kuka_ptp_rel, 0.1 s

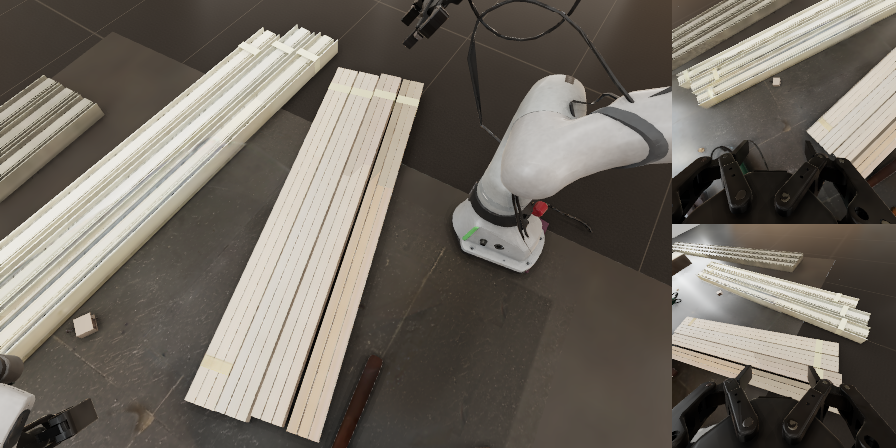R joints 8 -55 -46 -158 -3 128 -55, 355 -580 326, 45 40 -80, 52 -85 -12, 88. L joints -13 -56 -5 -163 -2 127 11, 337 350 332, 33 -6 -94, -43 -90 -10, 88. Camera 39 135 886, 27 -38 -88, -82 -57 0

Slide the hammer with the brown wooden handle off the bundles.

R: PTP_REL {A1 1.39, A2 0.75, A3 -2.18, A4 0.88, A5 -0.07, A6 -0.24, A7 -2.22}
L: PTP_REL {A1 -1.00, A2 0.41, A3 -0.71, A4 -0.46, A5 -0.49, A6 0.55, A7 -0.12}
